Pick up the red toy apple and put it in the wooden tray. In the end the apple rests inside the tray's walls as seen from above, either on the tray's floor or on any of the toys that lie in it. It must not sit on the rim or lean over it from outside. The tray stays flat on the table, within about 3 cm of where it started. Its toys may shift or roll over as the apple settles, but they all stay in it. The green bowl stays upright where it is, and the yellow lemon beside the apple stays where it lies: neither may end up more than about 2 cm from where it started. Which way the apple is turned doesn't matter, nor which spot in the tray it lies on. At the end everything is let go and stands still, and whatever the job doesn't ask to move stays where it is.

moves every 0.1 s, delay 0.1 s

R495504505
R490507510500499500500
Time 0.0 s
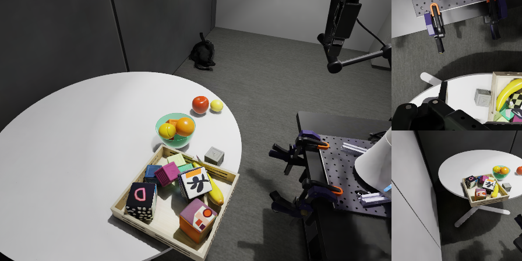C544 R580558376503600493458495409089e690495339

R476518524501497500500
R465528537501495500500
R454540551501493500500
R447548560501491499500
R444552565501490499500
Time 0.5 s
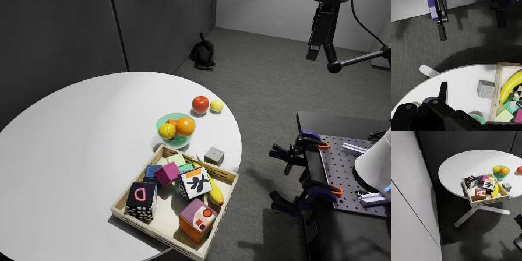C544 R570565385500600494461495408089e680490343

R442552566501490498500
R441553566502490498500
R440553566502490498500
R440554565502490498500
R440555564502490499500
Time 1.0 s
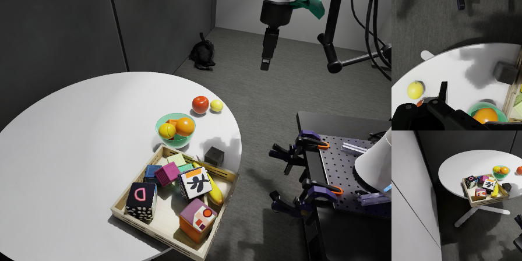C544 R551585407500600496471496404089e651481355

R439556562501490499500
R439558561501490500500
R439560561501490500500
R440562561501490500500
R442565561501490500500
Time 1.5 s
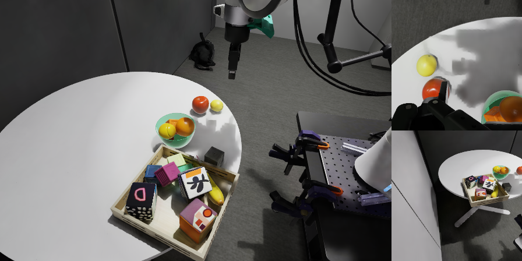C544 R531605428501600498482498402089e619486367

R443567561501490500500
R447568556501490501500
R449567551501490501500
R457562542500492502500
R464555534500494502500
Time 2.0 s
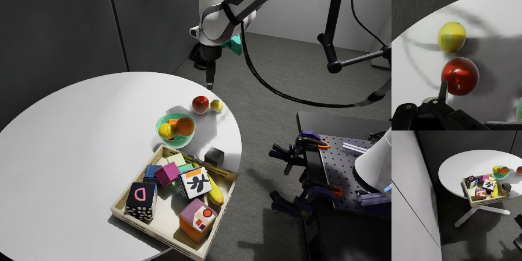C544 R515628447502600500493501400089e595503379

R473544525499496502500
R479534518499497502500
R486521510
R491511505
R494504502
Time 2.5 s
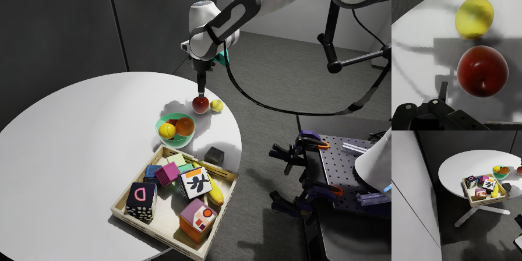C544 R508642454502600501496501400089e585517386

R496501501
R497500501
R498501500
R499502500
R499502499
R499502499
R499502499
R499502499
R499502499
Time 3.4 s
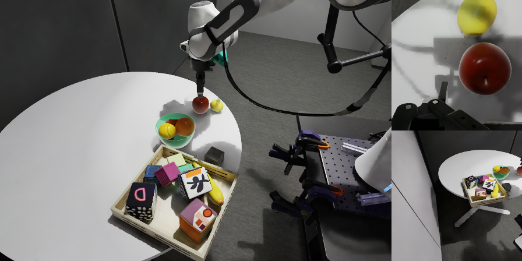C544 R507642454501600501497501400089e585518387

R499502500
hold
hold
hold
R499505499
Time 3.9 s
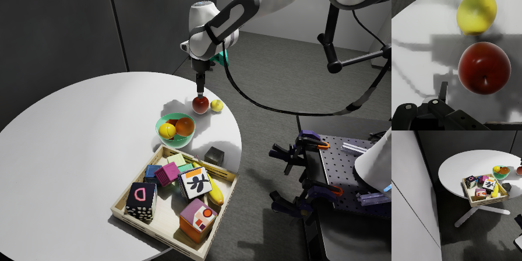C544 R506643454500600500497500400089e585518387

R499510499
R499521498
R500531498
R500538499
R500542500
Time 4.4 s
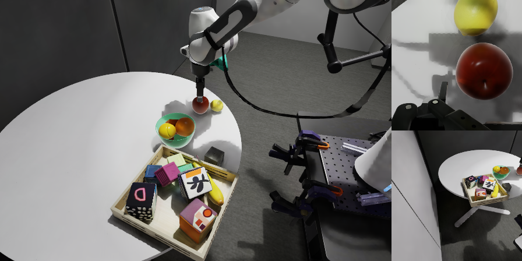C544 R506648454500600500498500400089e584520388

R499539501
R499535502
R498525502
R498517502
R498507502
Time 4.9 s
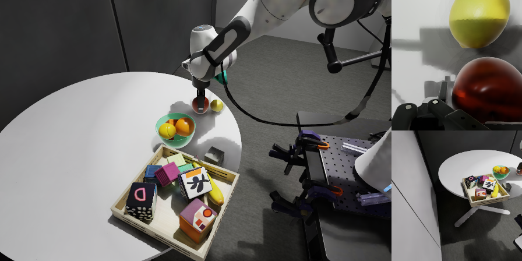C544 R507662453500600500497500400089e581528390

R499500501
R499498501
R499497500
R500498500
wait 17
R501500499500500499460
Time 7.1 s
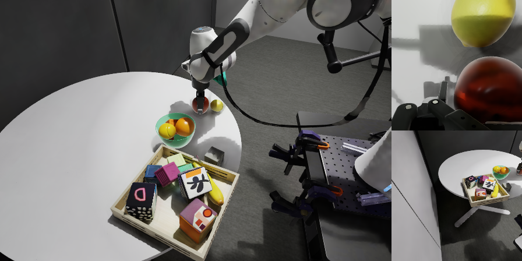C544 R506663453500600500498500400089e580529391

R501500499500500499460
R501500499500500499460
R501500499500500499460
R502501499500500499460
R502501499500500499460
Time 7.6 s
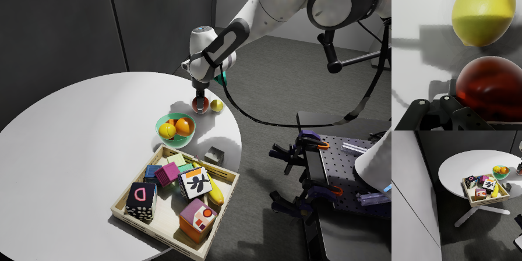C544 R506662454499600500498500400073e580529391

R502501499500500499460
R502501499
R502501499
R502501499
R502501499
R502496498
R503491497
R503477496
R503462495
R502442488
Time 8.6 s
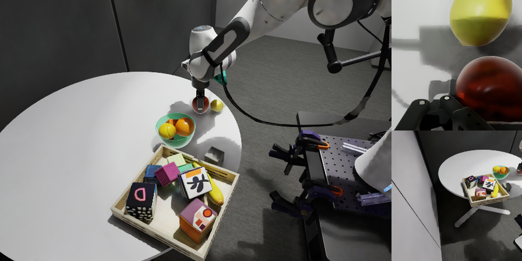C544 R506661453500600499498499400073e581527390

R502428481
R500422464
R498422449501500499490
R495434433501499499490
R494445424
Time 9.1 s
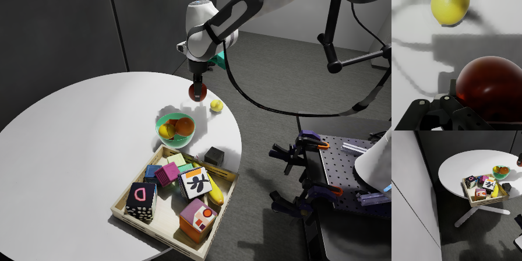C544 R503637443499600498500498400073e587513382

R493459418502499499490
R492468416503499499490
R491475414502499499490
R490479414502499499490
R488482415502499500490
